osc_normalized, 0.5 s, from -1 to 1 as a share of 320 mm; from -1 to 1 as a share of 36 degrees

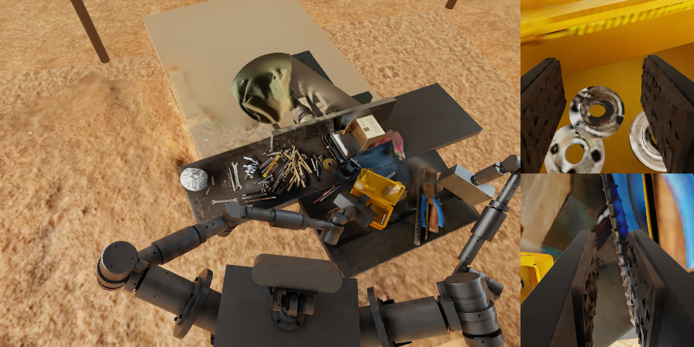R 485 -556 142, 11 24 -96, -39 -88 -27, 12. L 491 -308 29, 58 -49 -65, -64 -77 1, 37. Camera -171 41 1240, 53 6 -85, 11 -99 0

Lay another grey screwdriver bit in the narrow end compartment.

[0.000, 0.000, 0.000, 0.000, 0.000, 0.000, 0.69, -0.025, -0.012, 0.072, -0.002, 0.004, -0.017, 0.61]
